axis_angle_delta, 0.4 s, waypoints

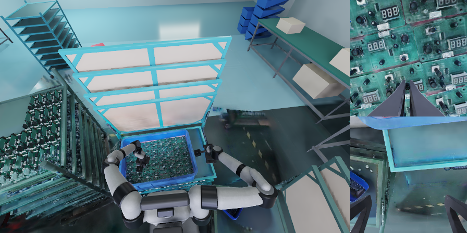R 314 -298 212, 3 -2 -100, 100 0 3, 89. L 337 202 44, -29 4 -96, 16 99 -1, 5. Camera -76 -41 1218, 61 -3 -79, -8 -100 -2

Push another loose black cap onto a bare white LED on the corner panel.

left position: -6.6 6.8 0.4; rotation: -0.01 0.09 -1.00 14.8; gripper: 0.0
